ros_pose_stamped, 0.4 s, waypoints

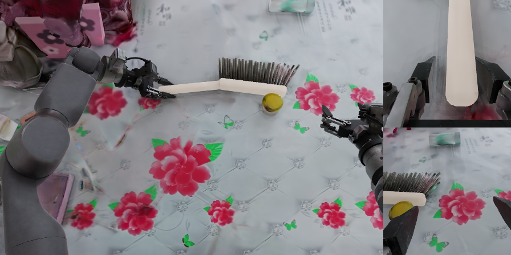R 540 -330 172, 88 5 -47, 6 -100 0, 88. L 689 132 13, 12 -76 -64, -99 -16 0, 44. Camera 154 2 855, 43 6 -90, 3 -100 -6
right_pose: {position: {x: 0.5397, y: -0.3296, z: 0.1718}, orientation: {x: -0.857, y: -0.025, z: -0.514, w: 0.014}}
right_gripper: {position: 0.0882}
left_pose: {position: {x: 0.6890, y: 0.1316, z: 0.0134}, orientation: {x: 0.689, y: -0.588, z: 0.322, w: 0.275}}
left_gripper: {position: 0.0441}

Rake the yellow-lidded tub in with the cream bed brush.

right_pose: {position: {x: 0.5403, y: -0.3297, z: 0.1723}, orientation: {x: -0.857, y: -0.024, z: -0.515, w: 0.015}}
left_pose: {position: {x: 0.6743, y: 0.1128, z: 0.0156}, orientation: {x: 0.755, y: -0.500, z: 0.352, w: 0.236}}
left_gripper: {position: 0.0016}
